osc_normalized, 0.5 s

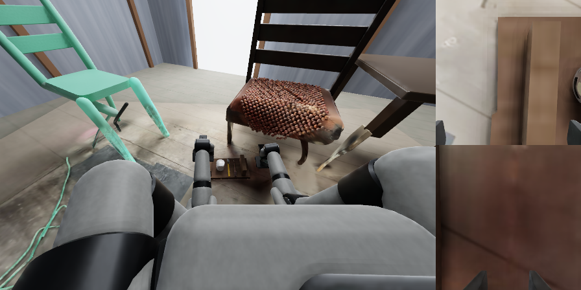R 543 -213 -1, 31 0 -95, 4 -100 1, 22. L 543 140 79, 46 3 -89, 3 -100 -2, 68. Base. Camera 61 60 683, 70 0 -72, 0 -100 0

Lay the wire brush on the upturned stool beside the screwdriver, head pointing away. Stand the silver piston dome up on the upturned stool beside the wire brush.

[0.000, 0.000, 0.000, 0.000, 0.000, 0.000, 0.49, -0.020, 0.075, 0.040, 0.000, -0.022, 0.001, -0.53, 0.000, 0.000, 0.000]
